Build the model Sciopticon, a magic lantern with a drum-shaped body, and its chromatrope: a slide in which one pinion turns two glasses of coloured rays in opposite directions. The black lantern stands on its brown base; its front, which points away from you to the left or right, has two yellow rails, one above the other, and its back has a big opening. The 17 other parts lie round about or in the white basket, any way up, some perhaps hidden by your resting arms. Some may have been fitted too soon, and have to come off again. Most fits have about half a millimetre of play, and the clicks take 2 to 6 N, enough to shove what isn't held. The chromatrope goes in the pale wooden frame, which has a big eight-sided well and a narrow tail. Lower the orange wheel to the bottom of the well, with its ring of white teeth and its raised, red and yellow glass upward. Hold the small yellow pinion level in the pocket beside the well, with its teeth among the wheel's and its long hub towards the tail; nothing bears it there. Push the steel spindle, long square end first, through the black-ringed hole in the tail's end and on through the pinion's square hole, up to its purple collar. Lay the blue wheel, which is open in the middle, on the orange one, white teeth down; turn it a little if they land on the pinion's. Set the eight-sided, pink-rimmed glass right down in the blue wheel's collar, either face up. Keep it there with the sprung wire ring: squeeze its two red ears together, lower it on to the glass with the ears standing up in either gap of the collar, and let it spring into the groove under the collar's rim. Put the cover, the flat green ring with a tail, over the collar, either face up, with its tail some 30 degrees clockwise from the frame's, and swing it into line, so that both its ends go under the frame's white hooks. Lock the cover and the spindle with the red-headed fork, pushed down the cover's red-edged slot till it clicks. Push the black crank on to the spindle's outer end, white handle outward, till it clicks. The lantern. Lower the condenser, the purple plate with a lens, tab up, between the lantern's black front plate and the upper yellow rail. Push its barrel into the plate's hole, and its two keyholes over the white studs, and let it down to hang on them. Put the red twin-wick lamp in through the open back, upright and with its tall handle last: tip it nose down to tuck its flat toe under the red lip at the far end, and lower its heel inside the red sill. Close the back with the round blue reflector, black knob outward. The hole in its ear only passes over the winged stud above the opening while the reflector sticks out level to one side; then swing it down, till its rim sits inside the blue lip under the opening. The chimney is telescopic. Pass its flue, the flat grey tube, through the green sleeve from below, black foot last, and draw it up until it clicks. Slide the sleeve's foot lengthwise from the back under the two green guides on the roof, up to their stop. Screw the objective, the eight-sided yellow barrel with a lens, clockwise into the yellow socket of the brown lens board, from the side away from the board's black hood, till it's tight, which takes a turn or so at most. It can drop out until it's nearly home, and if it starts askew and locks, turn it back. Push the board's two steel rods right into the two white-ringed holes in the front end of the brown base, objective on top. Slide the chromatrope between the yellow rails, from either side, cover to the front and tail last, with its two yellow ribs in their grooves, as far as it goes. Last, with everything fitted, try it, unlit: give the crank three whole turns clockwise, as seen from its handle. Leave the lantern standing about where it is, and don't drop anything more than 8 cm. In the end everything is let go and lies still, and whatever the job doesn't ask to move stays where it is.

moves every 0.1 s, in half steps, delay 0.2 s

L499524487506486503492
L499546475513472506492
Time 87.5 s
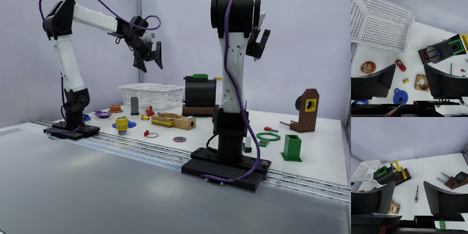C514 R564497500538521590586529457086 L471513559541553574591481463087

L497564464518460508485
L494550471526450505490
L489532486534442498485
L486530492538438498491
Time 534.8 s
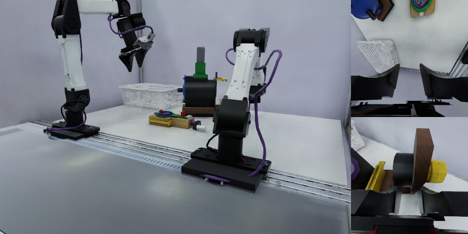C514 R581550549501520598600501499039 L454512537536593507442528424061

R421526500492486507500
R423526499492486507500
R424526501492486507500
R434526499494486506500
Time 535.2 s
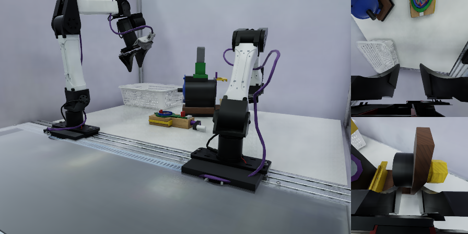C514 R578551549500520598600500500039 L454512537536593507442528424061

R444526496494486506500
R444526496494486506500
R444526496494486506500
R450522497494488506500
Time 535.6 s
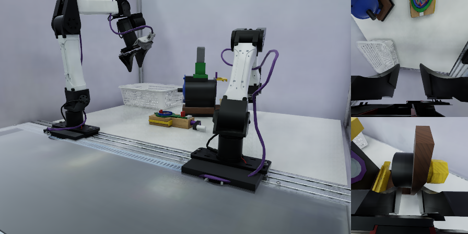C514 R576551550500521598600500500039 L454512537536593507442528424061

R462522495494490506500
R465522495494490506500
R465522495494490506500
R465522495492490507500
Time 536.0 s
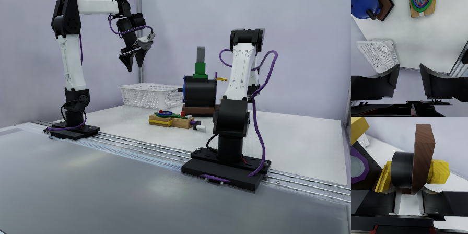C514 R574551550499520598600500501039 L454512537536593507442528424061

R465522495492490507500
R476522495492490507500
R488522495491490505500
R499524494491490505500
R510524494491488505500
R519524489491488505500
R526522485490490503500
R527518463492494502500
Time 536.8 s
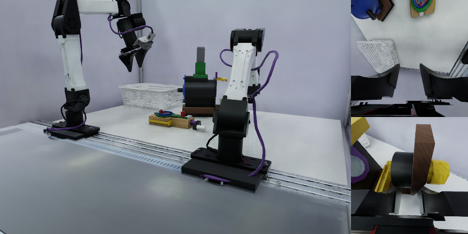C514 R574551550497520598600501503039 L454512537536593507442528424061

R527512444492496502500
R527506424491500501505
R526496415493500500505
R512480418492496495509
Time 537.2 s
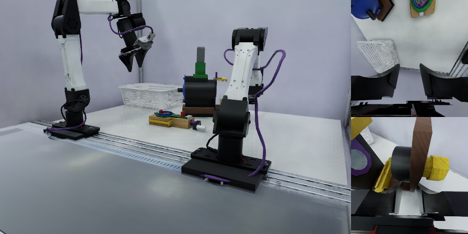C514 R574552545492522597600503508039 L454512537536593507442528424061

R500470421493492492506
R498472429492492491500
R494474431490490487507
R490484432486488488506
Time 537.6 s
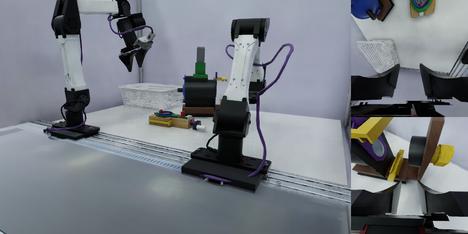C514 R568548534484525595599505516049 L454512537536593507442528424061

R484494426483486487500
R474500425481482488507
R468504426480480486507
R464510428480478486505
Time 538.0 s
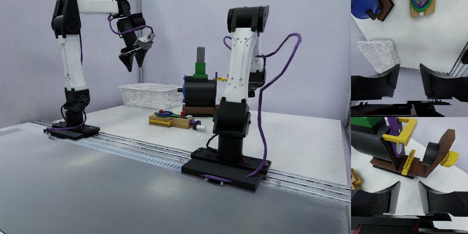C514 R562542526476527593597502525055 L454512537536593507442528424061

R455516429478476487508
R448520431479474489508
R451524434479474489505
R448528436481472491508
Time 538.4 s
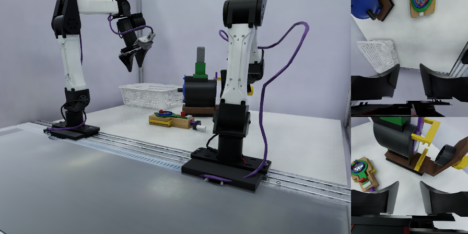C514 R551538516463533587592498540066 L454512537536593507442528424061

R446532437481470491507
R452534442481474491505
R447538446482472492508
R445540447483470491508
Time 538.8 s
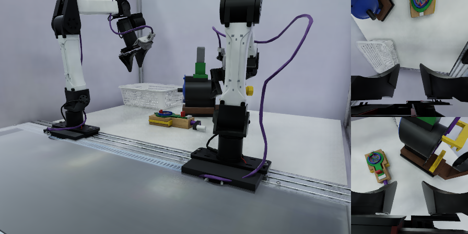C514 R539537508450539577583497556076 L454512537536593507442528424061

R452540454484472493506
R449544458484470493500
R445546463485470495500
R452544470488472495500
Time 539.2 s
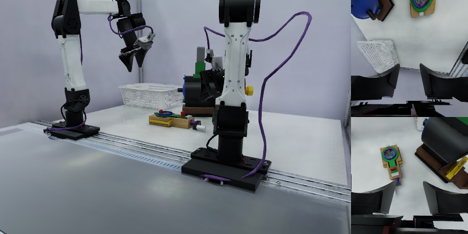C514 R527539502438544565572498570083 L454512537536593507442528424061

R453552479489472497500
R462560490489476497500
R467566496487478498500
R478558502489484497500
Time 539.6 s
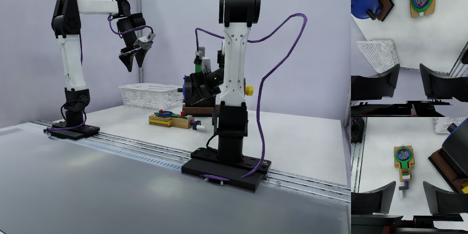C514 R517541498429545554560499580083 L454512537536593507442528424061

R492548510494492497500
R501540518
R506536522
R512536523
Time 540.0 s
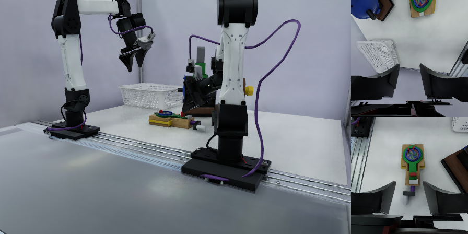C514 R508549496423547542549503587083 L454512537536593507442528424061

R513538522497504495500
R517540520495506496500
R516542519494506497500
R517540520495508496500
